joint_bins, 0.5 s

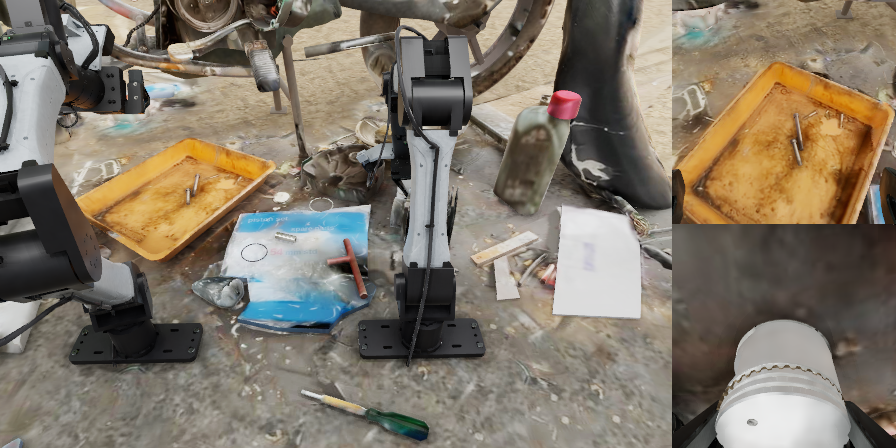R joints -1 117 86 -61 10 -82, 377 -263 45, -2 -17 -99, 99 -16 1, 55. L joints 17 53 66 -49 15 10, 278 272 304, 82 -2 -57, -1 -100 1, 98. Camera -448 -93 636, 76 0 -65, -1 -100 -1

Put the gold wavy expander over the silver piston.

120 135 132 127 110 121 129 128 128 128 128 128 128 255
